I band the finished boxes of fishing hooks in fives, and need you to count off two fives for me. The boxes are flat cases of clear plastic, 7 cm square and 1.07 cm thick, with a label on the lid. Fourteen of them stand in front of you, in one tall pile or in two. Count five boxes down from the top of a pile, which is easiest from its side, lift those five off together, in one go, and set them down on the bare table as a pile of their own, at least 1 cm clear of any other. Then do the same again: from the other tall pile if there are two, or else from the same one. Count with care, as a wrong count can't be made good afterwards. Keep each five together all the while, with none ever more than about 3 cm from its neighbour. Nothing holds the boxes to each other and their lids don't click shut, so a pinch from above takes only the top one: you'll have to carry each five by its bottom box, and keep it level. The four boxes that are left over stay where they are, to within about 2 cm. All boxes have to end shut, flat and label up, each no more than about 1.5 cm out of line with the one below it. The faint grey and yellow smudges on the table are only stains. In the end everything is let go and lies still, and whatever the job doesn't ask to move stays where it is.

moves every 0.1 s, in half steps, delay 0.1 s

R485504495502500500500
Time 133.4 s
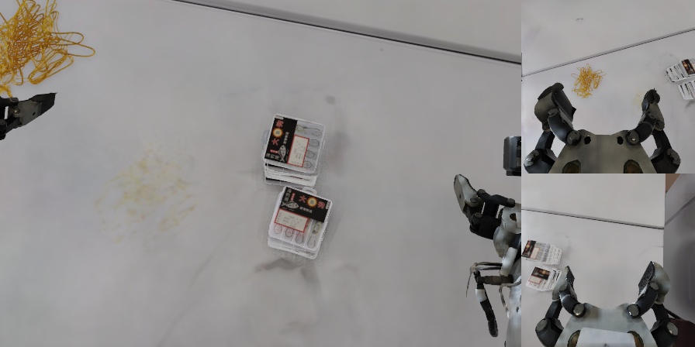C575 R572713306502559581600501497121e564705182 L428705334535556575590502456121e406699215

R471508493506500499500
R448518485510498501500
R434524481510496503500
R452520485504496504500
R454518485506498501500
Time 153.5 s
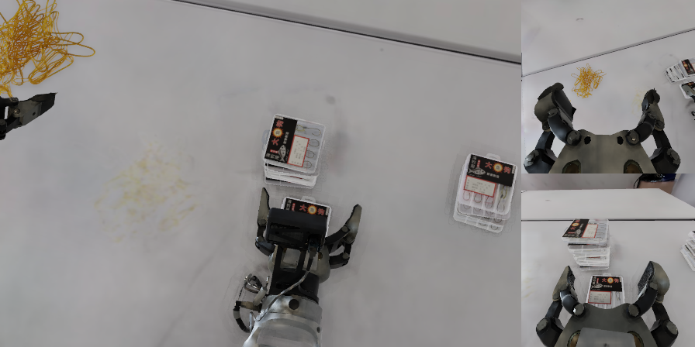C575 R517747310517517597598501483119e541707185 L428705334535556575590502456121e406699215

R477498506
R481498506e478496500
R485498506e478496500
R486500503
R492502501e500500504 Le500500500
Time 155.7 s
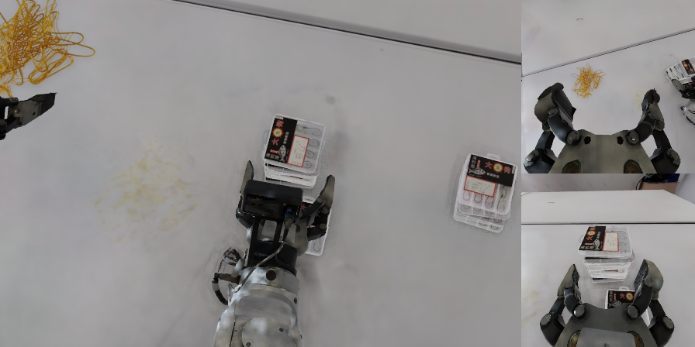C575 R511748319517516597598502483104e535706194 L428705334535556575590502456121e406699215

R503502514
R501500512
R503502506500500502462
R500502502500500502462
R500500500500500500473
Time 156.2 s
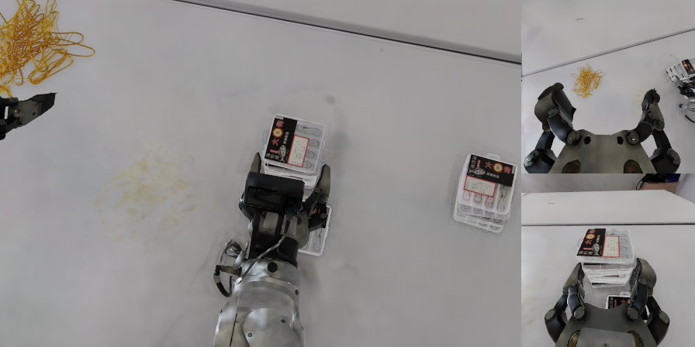C575 R511748321517516597598502483082e535706196 L428705334535556575590502456120e406699215

R500500500500500500484
R500502500500500500484
R500502500500500500484
hold
hold
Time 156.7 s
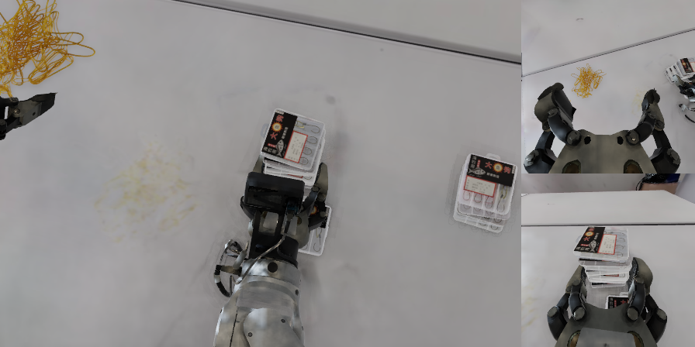C575 R511748321517515597598502483077e535706196 L428705334535556575590502456120e406699215

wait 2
R500492500
R500484500
R500476498
R500472500
R500480500
R500490500
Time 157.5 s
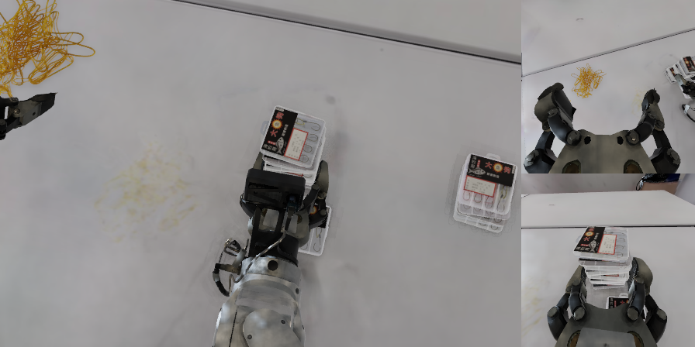C575 R511745321517516597598503483077e535706195 L428705334535556575590502456120e406699215

R500496500
R502496500
R502496500
R500494500
R500496500
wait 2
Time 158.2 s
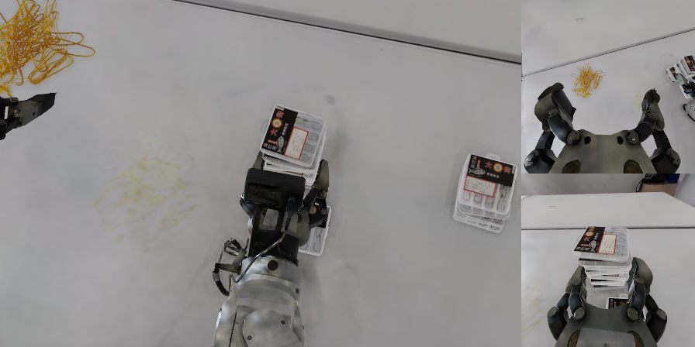C575 R511744321517516597598502483077e536707194 L428705334535556575590502456120e406699215

hold
R516498498
R532498497500498500490
R556500494
R572500492500498500490
R556500494
R555502492500498500490
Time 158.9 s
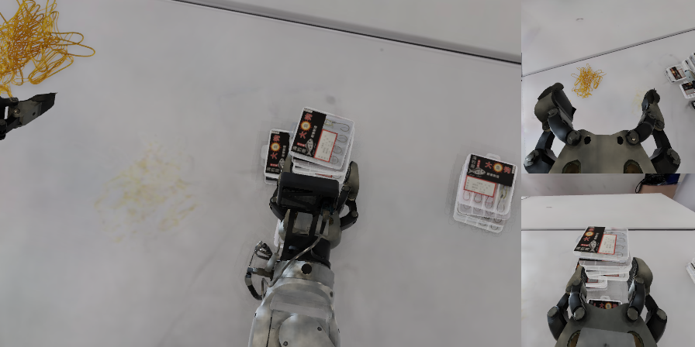C575 R522743320515515598599502484077e543707191 L428705334535556575590502456120e406699215

R559500492500496500490
R576502492
R570504493498498498490
R562508494498496498490
R554508494
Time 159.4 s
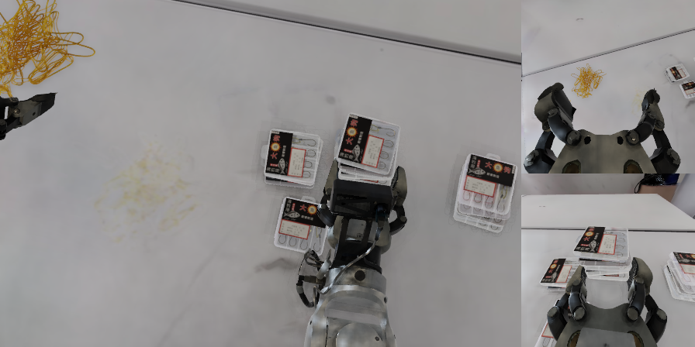C575 R537744318512516598599502487077e553707186 L428705334535556575590502456120e406699215

R538516498498498496490
R524522499496498496490
R518524500496498496490
R512514501
R508512501498500496490
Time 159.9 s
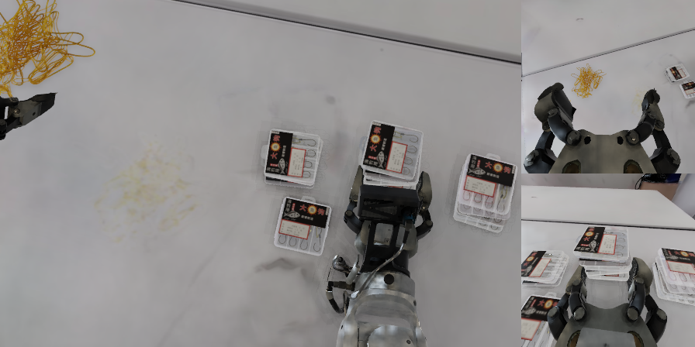C575 R544748317511518598599498489077e558707185 L428705334535556575590502456120e406699215

R504514504495500494490
R504516504495500494490
R504512502
R502512502496500496490
R500512502495500494490
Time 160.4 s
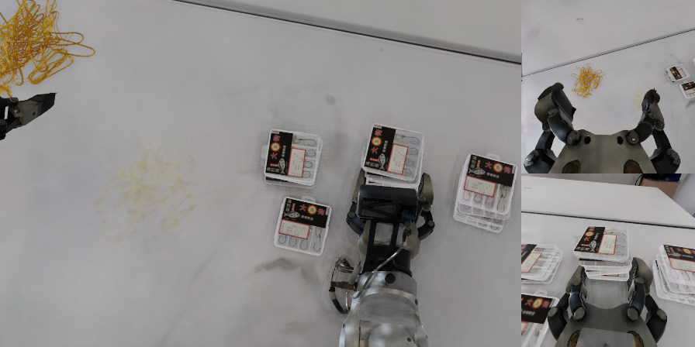C575 R545751318511521597599495490077e558707186 L428705334535556575590502456120e406699215

R500510502495500494490
R502506500498500496524
R500500502500500500524
R502500502500500500519e492502499
hold
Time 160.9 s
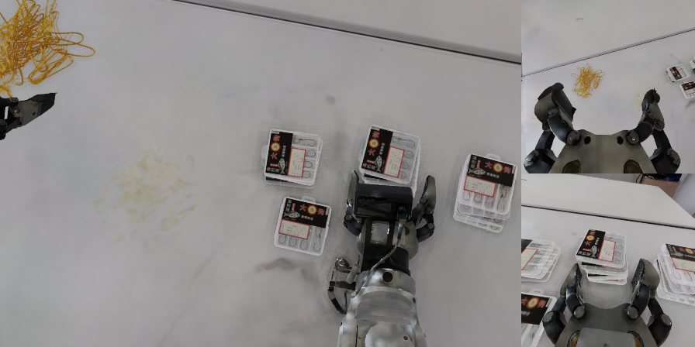C575 R545752318512522597599491490097e558707187 L428705334535556575590502456120e406699215

R502504498
R500504498
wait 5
R499496488
R495490476
R496478460498500500500
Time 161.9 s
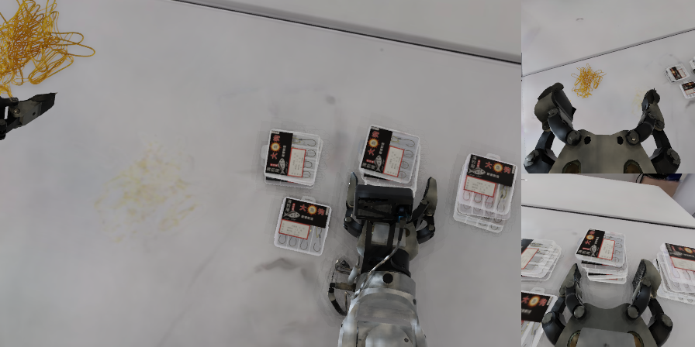C575 R545752317512522597599492490099e558707185 L428705334535556575590502456120e406699215

R495468450498500502500
R495446454495500507511
R494430462489500511511
R495420476489500513514
R500426482489502511509
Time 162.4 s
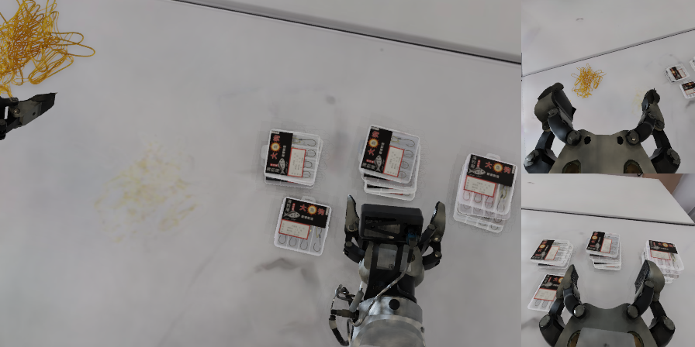C575 R543741307510530595599497490110e563704175 L428705334535556575590502456120e406699215

R501444488493502509509
R499454492497500506505
R502478496
R502490500
hold
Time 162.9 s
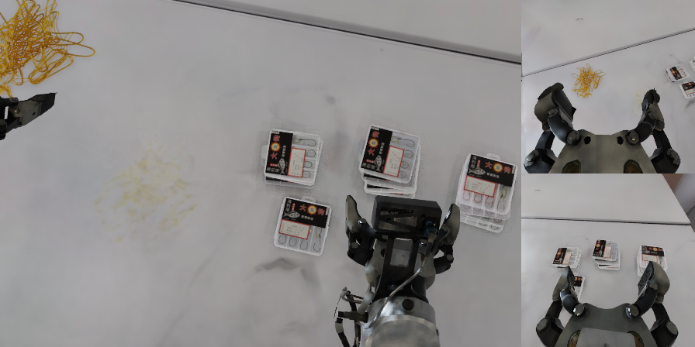C575 R543731304509536593599502490119e566703172 L428705334535556575590502456120e406699215

hold
hold
hold
hold
hold
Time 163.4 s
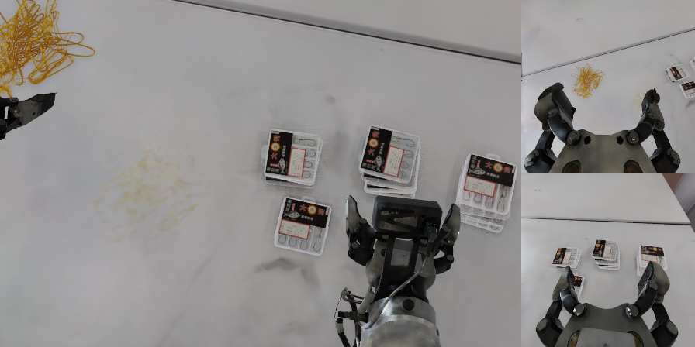C575 R543731304509536593599502489119e566703172 L428705334535556575590502456120e406699215

hold
hold
hold
hold
hold
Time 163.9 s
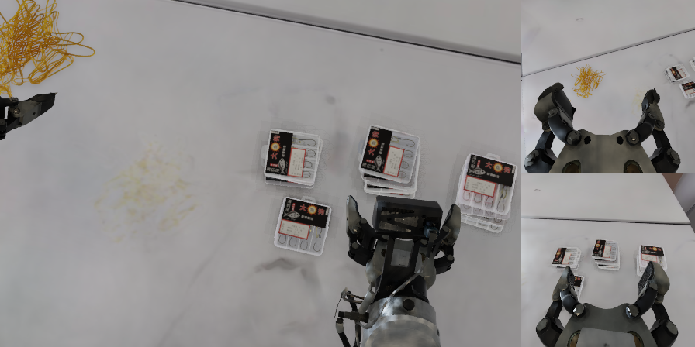C575 R543731304509536593599502489119e566703172 L428705334535556575590502456120e406699215

hold
hold
hold
hold
hold
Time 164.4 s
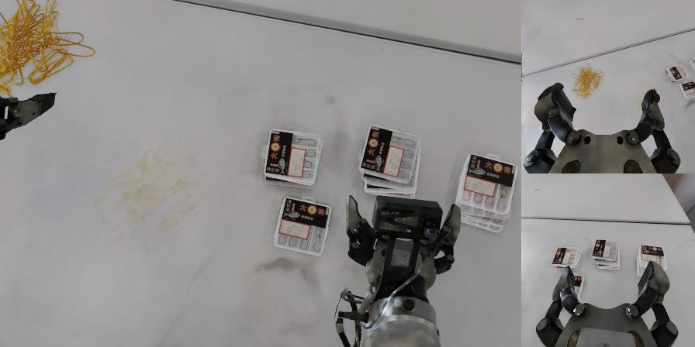C575 R543731304509536593599502489119e566703172 L428705334535556575590502456120e406699215

done
